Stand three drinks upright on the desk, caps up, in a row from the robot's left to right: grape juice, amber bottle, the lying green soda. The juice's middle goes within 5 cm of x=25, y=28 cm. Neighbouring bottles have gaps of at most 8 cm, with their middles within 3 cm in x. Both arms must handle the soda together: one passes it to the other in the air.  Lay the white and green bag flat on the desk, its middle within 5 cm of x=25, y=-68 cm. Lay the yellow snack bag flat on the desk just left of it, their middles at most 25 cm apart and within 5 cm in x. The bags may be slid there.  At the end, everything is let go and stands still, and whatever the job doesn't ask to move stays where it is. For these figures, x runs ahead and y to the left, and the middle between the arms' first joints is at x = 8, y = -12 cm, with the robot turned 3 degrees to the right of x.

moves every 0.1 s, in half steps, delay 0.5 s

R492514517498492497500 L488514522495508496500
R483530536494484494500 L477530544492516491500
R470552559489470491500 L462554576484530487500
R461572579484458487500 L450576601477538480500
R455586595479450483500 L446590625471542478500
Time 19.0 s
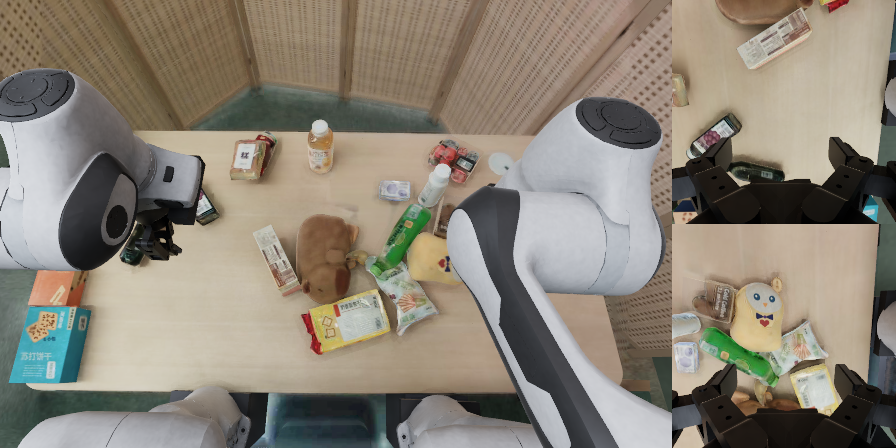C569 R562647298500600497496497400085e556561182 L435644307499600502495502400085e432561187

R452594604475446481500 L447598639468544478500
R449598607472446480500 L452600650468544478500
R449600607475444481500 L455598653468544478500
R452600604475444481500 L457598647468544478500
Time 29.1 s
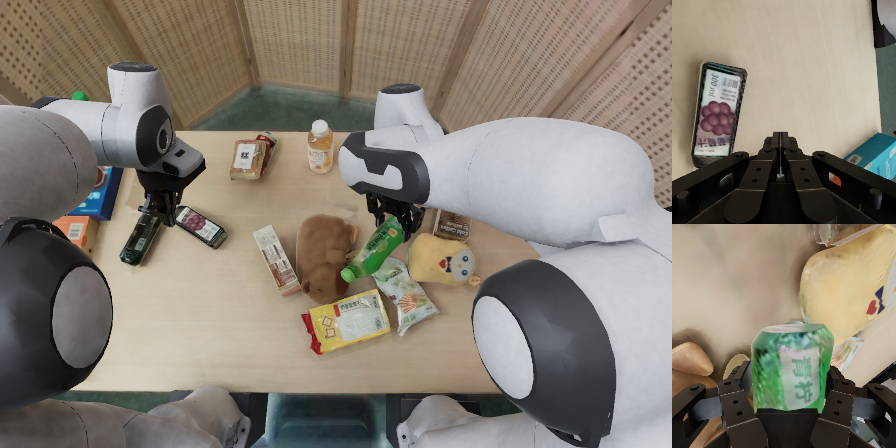C569 R534695322507589456576467444057e554563259 L409686325487589457471455416001e432559255

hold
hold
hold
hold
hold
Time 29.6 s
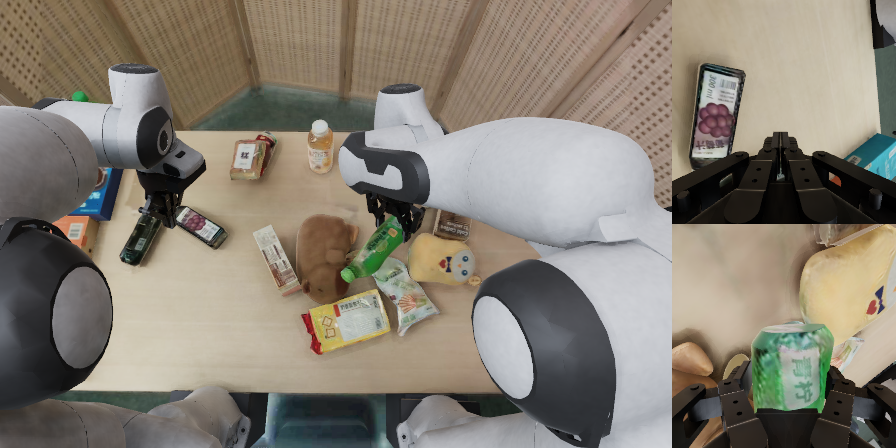C569 R534695321507589455576466444057e554563259 L409686324487589457471455416001e432559255

R489492491493504512490 L495512518503502493532
R478486481487510523490 L490522536507504486532
R467476472478514536490 L483532554512506475540
R462470468474518544490 L475540567515506468540
R456466470472518548490 L470542571514508464540
R449464471470520549490 L469542572515510461540
R439464471470520552490 L475542563515510461532
R432464471470520552490 L481544554515510461520
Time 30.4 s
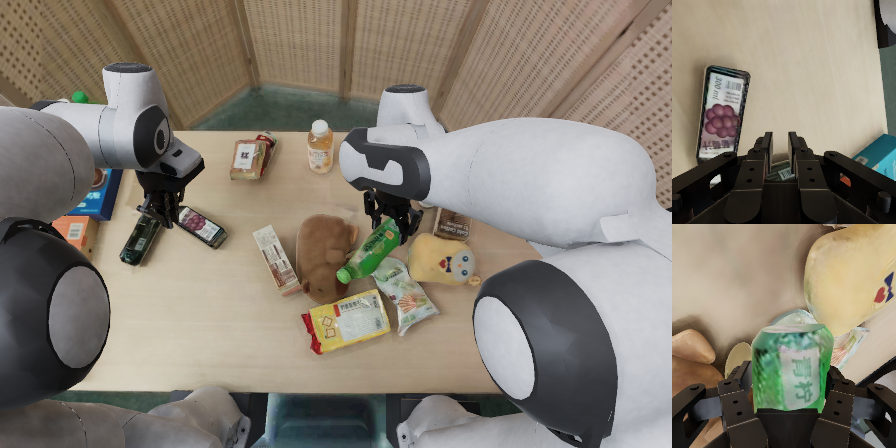C569 R530694318496587450577471443057e554563258 L409687327492592460466460415028e431560256

R424468466468520553490 L492552542515510461507
R421474461467520551490 L501558533513510462500
R412480451465518552490 L506564523512510471500
R406484443464518553490 L509566518507508478500
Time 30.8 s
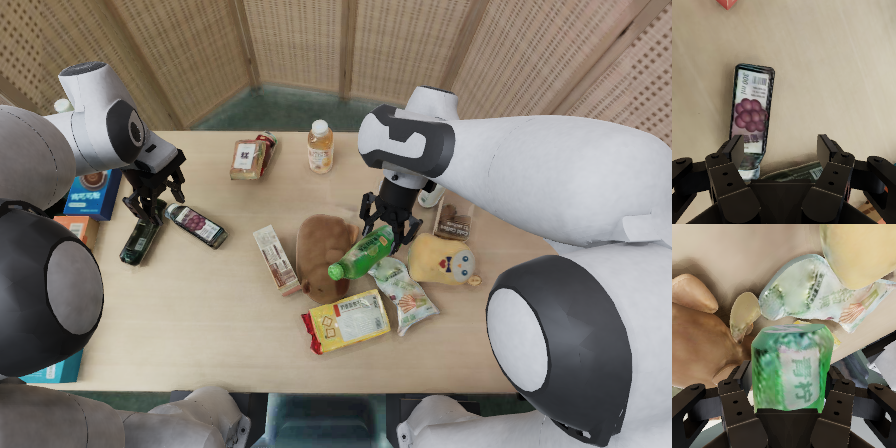C569 R523688311469574441577482438057e557563258 L406690334512595470456478413078e428561259

R407488440466518549490 L506552516504506488500
R411490439466516547490 L504538517501504494500
R426494446471514536490 L499526517
R437496453477510527490 L498518518
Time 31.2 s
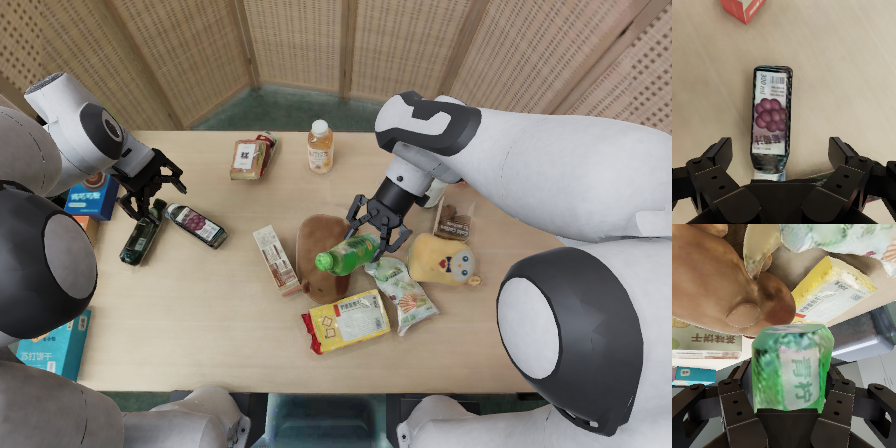C569 R512681306448557436574493433057e559564259 L406695337528593476450494414085e425564263

R461500471483506518490 L497516517
R481500486488504511490 L497516517
R493500497490502507490 L496516515
R498500504492502506490 L495516511
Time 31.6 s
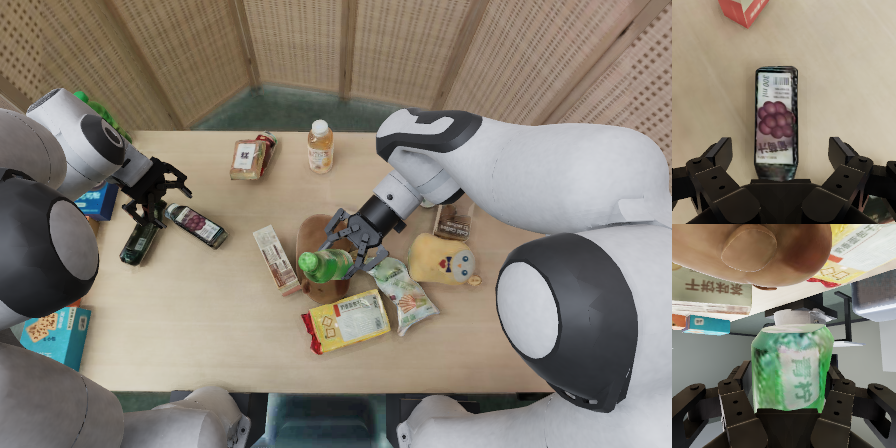C569 R498678297431533435568500427057e560566263 L407700337535591478447500415085e423566266

R498500504492502506490 L497512507
R498500504492502506490 L499506503
R497502502493502504490
R497504502495500503490 L502494499
